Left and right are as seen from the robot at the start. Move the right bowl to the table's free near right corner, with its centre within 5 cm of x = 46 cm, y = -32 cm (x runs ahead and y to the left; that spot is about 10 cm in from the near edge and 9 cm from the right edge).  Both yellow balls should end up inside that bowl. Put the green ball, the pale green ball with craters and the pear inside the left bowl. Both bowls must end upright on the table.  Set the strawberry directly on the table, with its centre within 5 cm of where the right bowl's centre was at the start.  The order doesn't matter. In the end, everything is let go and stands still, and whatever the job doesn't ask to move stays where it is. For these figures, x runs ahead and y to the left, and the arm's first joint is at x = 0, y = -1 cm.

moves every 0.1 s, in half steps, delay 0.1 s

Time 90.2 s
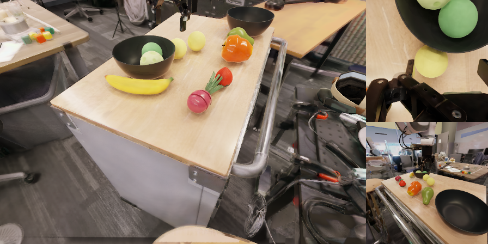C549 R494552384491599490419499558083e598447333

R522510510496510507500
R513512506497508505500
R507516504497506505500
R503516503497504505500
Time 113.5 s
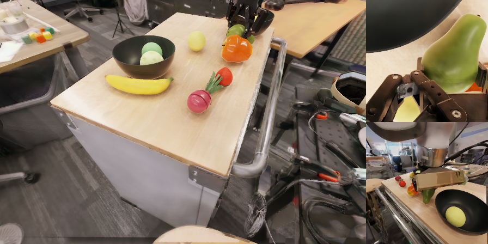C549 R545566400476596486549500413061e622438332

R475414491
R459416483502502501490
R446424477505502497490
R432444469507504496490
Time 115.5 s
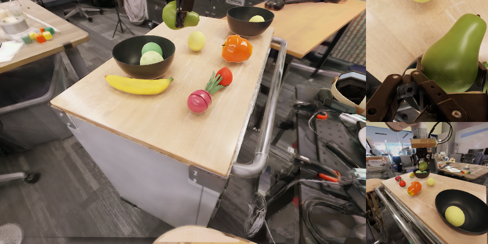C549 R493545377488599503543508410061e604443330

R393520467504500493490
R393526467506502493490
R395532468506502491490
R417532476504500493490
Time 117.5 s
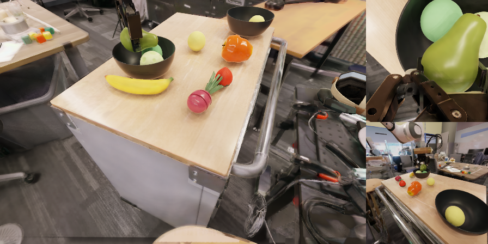C549 R468556369497600509541509409061e581460331

R480520488
R485516494
R492508500
R499502504
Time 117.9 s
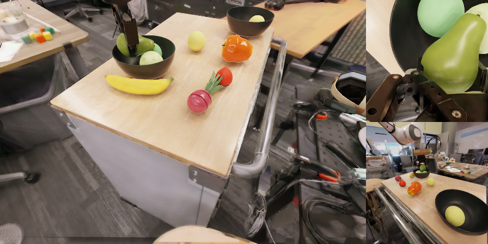C549 R466558367497600509542510410061e580461330

R503498505
R504498501
R502498499
R503498497
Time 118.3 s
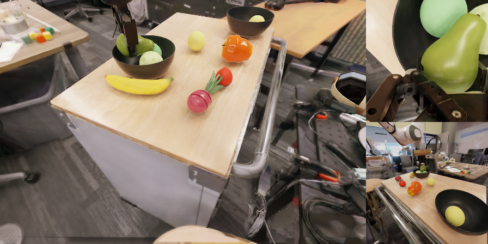C549 R465558368496599510542510410061e579462330

R503498497
R502498499
R502498499
R502498499
R502498499
R502498499
R502498499
R502498499
R502498499
R502498499
R502498499
R502498499
R503498497
R503500497
R503500497
R505500497
R504502499
R504502499500500500514
R502500499500500500514
R502500499500500500514
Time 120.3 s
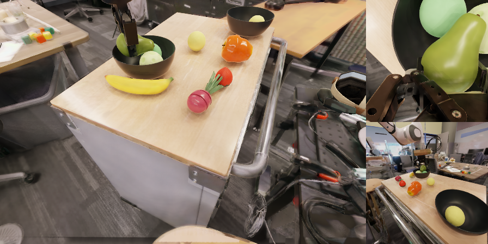C549 R466558368496600509542510410064e579461330

R500500500499500502509
hold
hold
hold
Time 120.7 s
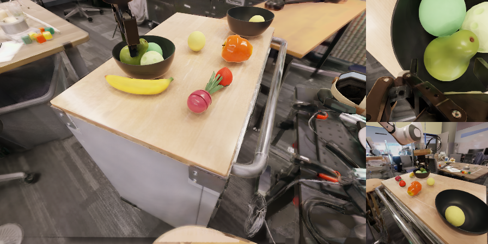C549 R466558368496600509541510410075e580461330

hold
hold
hold
hold
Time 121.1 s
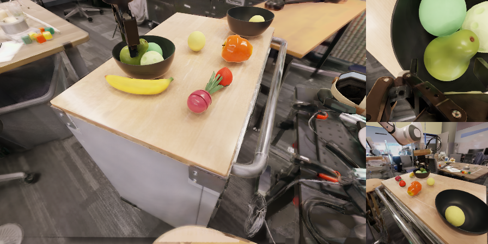C549 R466558368496599509541510410075e580460330

R504478499
R507454496
R528438489
R549432480499500498500
R576446471496500493493
R592462465496498493493
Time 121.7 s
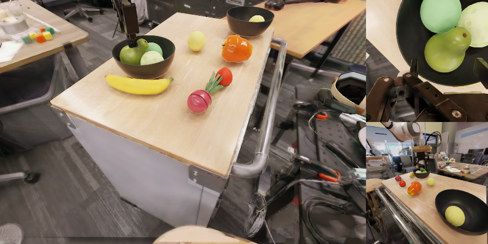C549 R468551367494599509541511409075e584457329

R602482461496498493494
R606494460496498493500
R605504462495498495500
R601508465
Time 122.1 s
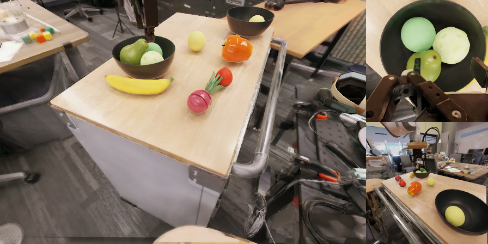C549 R482548363498600507541507409068e594448327

R599512464
R596512466496498499500
R596510466
R594508467496498501500
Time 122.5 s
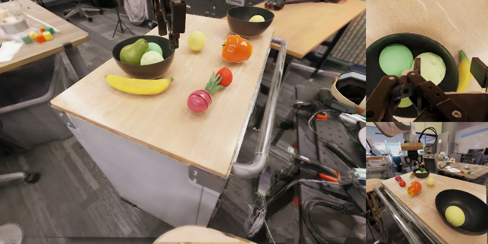C549 R494550359499600505541505409068e603443325

R591506469
R591506471498498501500
R590506473
R588506474498498501500
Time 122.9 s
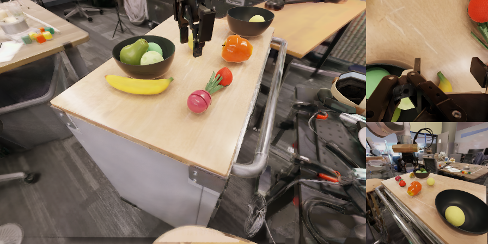C549 R508553355500600503541503409068e613439323

R563500482
R556500486
R547498488
R544500489499498502500
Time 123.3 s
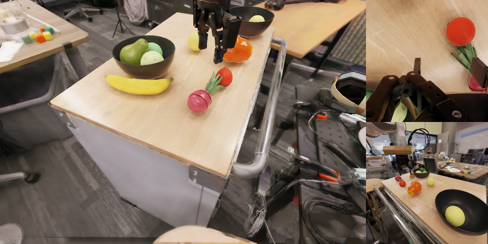C549 R520555351500600502541502409068e622436321

R533498492
R524498496
R517498498499498502500
R513500499
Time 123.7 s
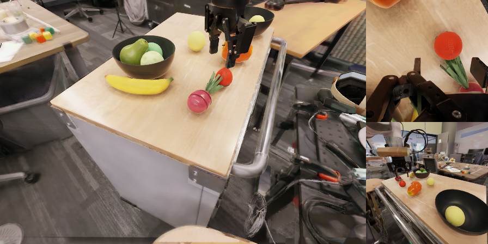C549 R525557349501600501541501409068e626436320

R510500501
R508498502498498501500
R508498502
R505496503
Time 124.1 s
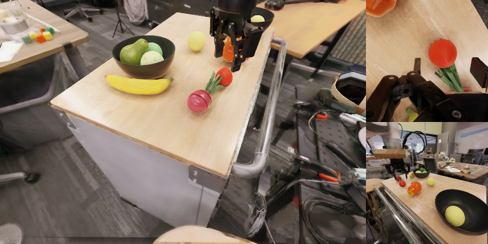C549 R529559348501600500541500409068e627435320

R501494504
R497490505
R492488506
R490488508
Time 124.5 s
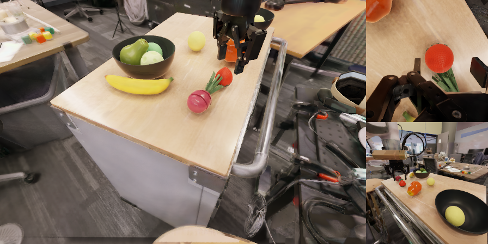C549 R530560348501600500541499409068e628435320

R490488508
R490488508
R490488508
R492490506
R493494502
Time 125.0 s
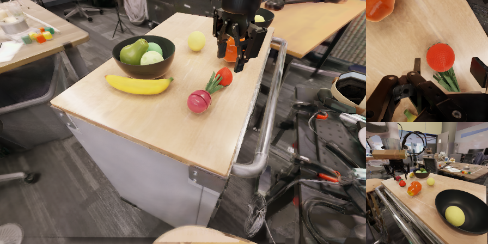C549 R530559349500600500542500409068e629435320

R494496500
R496500499
hold
hold
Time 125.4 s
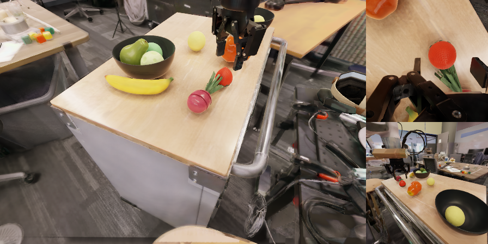C549 R529558349499600500542501409068e629435320

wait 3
R500508500501494498500
R498514499501488498500
R498520499501484498500
R496522501500480500500
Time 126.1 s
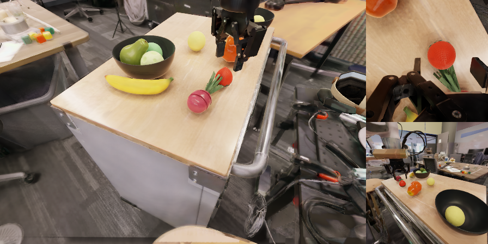C549 R529559348500600500545500411068e629435320

R496520501500484500500
R493520502499486502500
R491520502501488502500
R491522502501490502500
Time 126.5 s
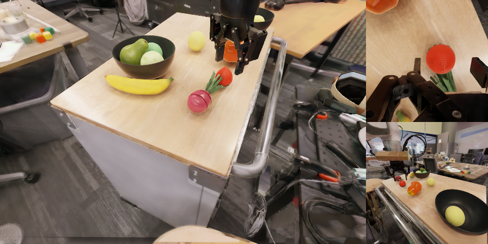C549 R530561348502600500552499414068e627435320

R491524502501490502500
R491526502501490502500
R492522500501492504500
R494522500501494504500
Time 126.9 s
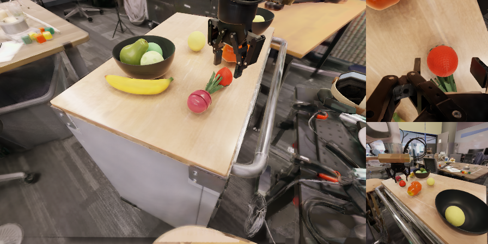C549 R529564348502600500555499417068e625436321

R494522500
R496524499
R498526499
R498526499
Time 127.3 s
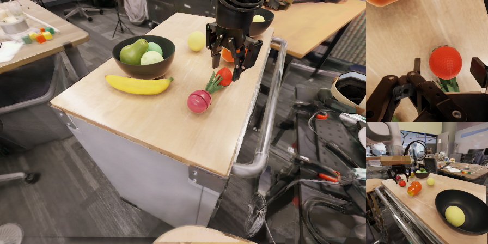C549 R528566348502600500557499418068e623436321

R501528498
R501526498
R501520498
R501514498
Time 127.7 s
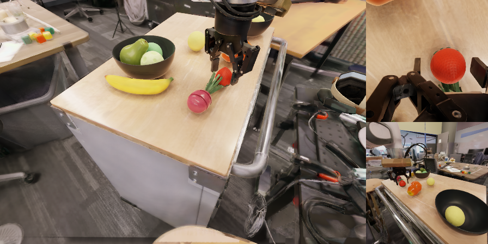C549 R528569349502600500557499418068e621437322

R502508499501498502460
R502504499501498504460
R502502501501498504460
R504500501501500502460
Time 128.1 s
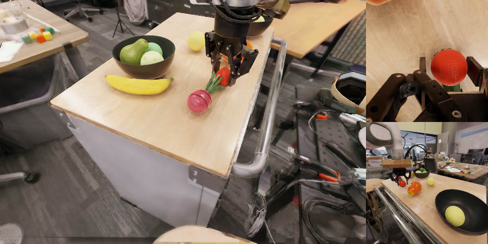C549 R528570349501600500557499418052e620437322

R507494504499500502460
R509488506499500502460
R508486508499500502460
R508486508500500500460
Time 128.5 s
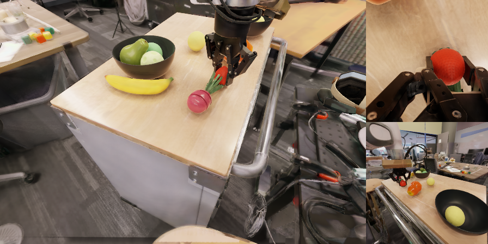C549 R528570349501600500558499418041e620437322

R509486505500500500460
R508486502
R508486502
R508488502
R508488502
R510488503
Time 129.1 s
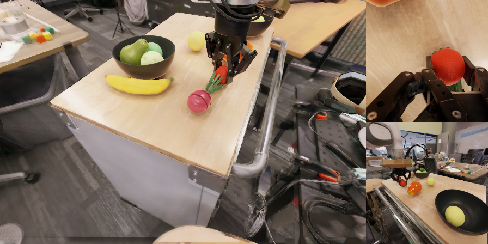C549 R528569350500600500557500418041e620437322

R510492501
R509496498
R507500498
R505502497
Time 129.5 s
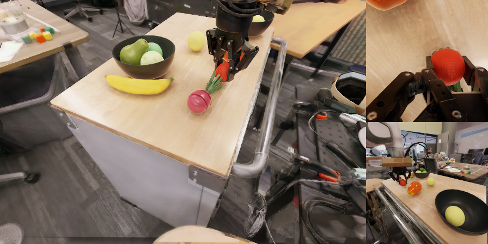C549 R529568350500600500557500418041e622436322

hold
hold
hold
hold
